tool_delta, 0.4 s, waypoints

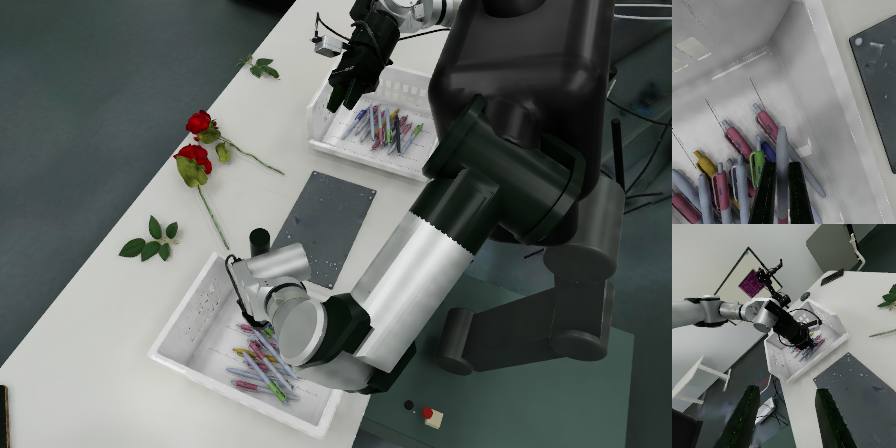R 14 663 716, -43 33 -84, -54 64 54, 47. L -135 954 407, -12 98 13, 73 0 68, 10. Camera 1007, 0 84 55, 100 0 0

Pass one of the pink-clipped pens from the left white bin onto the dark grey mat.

R472545555480496549499 L500500500500500500490
